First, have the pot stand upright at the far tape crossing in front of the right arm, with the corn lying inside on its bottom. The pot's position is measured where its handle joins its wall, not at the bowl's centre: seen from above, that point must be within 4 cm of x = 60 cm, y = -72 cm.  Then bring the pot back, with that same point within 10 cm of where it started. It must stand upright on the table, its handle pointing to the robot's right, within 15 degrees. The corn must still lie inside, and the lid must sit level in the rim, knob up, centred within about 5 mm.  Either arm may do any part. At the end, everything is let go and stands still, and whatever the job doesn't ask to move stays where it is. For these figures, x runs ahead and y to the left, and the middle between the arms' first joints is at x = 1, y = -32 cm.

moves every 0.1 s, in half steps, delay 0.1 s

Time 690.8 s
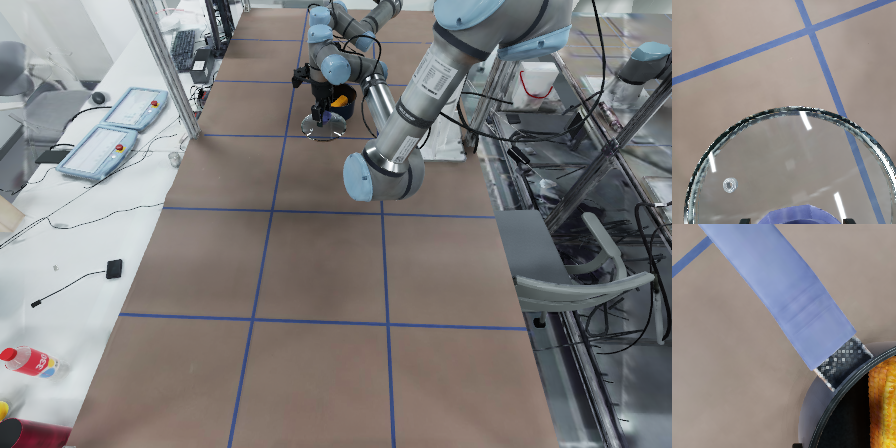C555 R487725588500600500573500432004 L491708519500600500538500592063

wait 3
R498510502
R498518502
R498528502
R500534502
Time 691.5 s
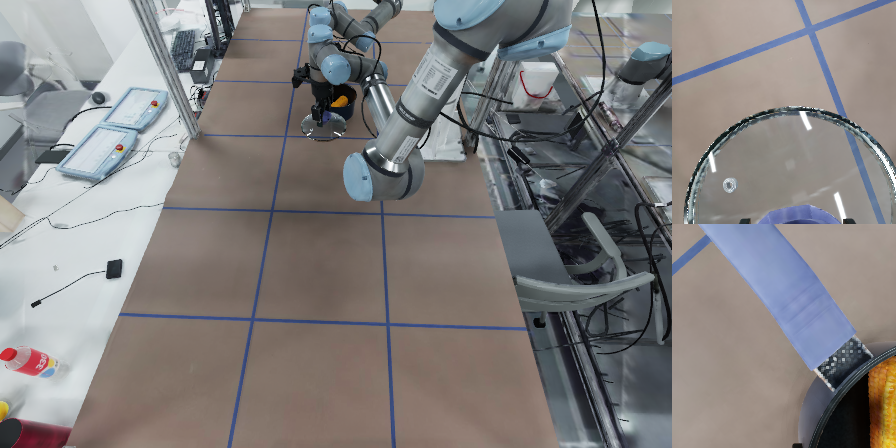C555 R487726588500600500573500432004 L491708519500600500538500592063

R500538502
R500540502
R500540504
R500538504
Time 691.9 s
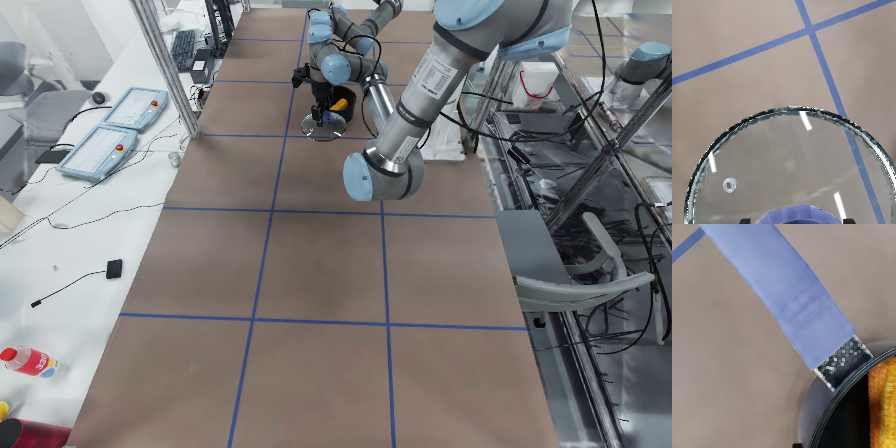C555 R487730587500600500573500432004 L491708519500600500538500592063

R502534504
R502528504
R502520504
R500516504
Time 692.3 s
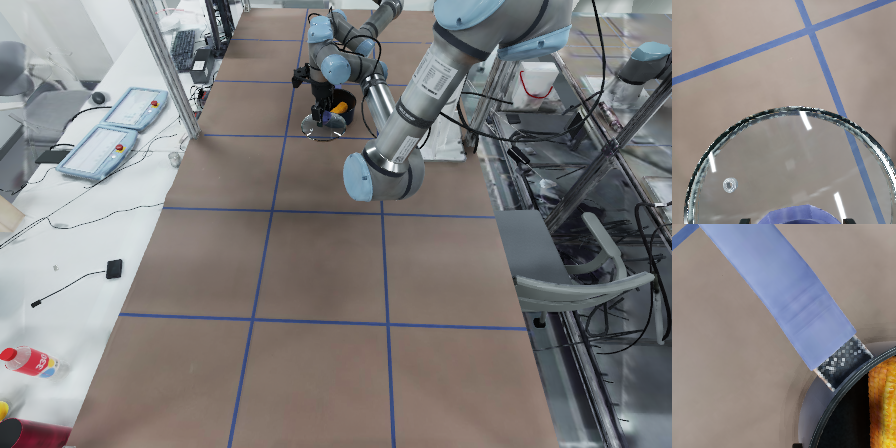C555 R487733587500600500573500432004 L491708519500600500538500592063

R500510504500500500532
R500508504500500500532
R502508504500500500532
R502506504500500500532
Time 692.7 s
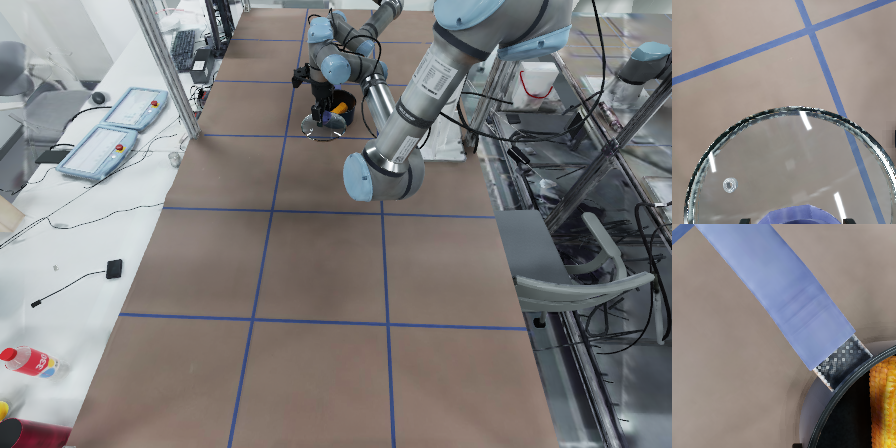C555 R487734587500600500573500432007 L491708519500600500538500592063

R502506504500500500525
R500504504500500500510
hold
hold
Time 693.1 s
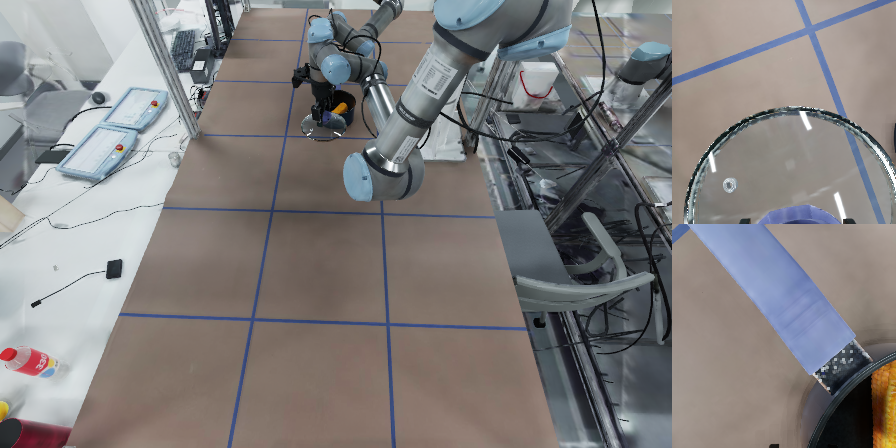C555 R487735588500600500573500432036 L491708519500600500538500592063

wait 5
R500486498
R500474498
R500462498
R500454498
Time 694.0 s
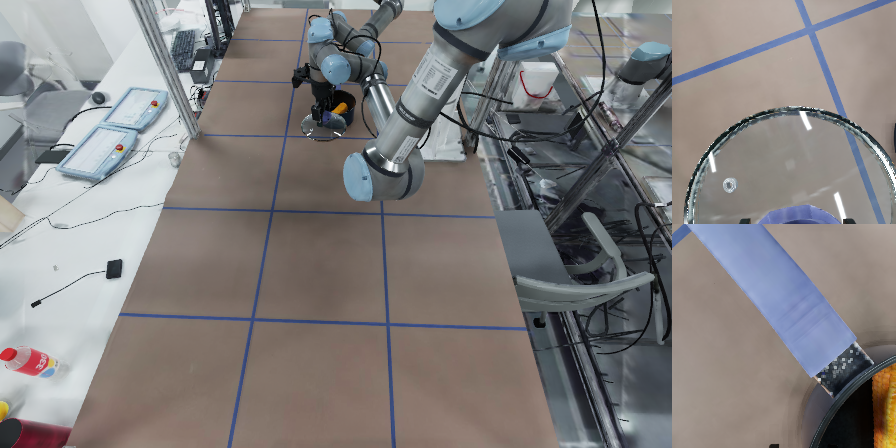C555 R487734588500600500573500432036 L491708519500600500538500592063

R498450498
R498448498
R498448498
R500458498
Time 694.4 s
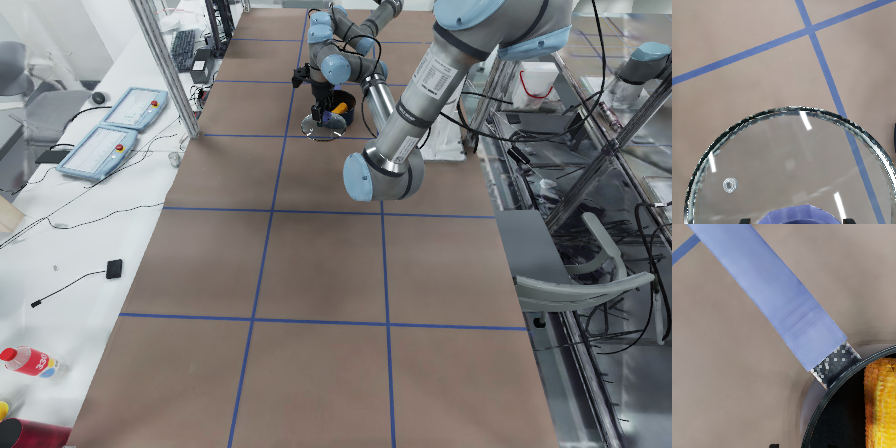C555 R487728588500600500573500432036 L491708519500600500538500592063

R500458498
R500456498
R500452498
R498456498
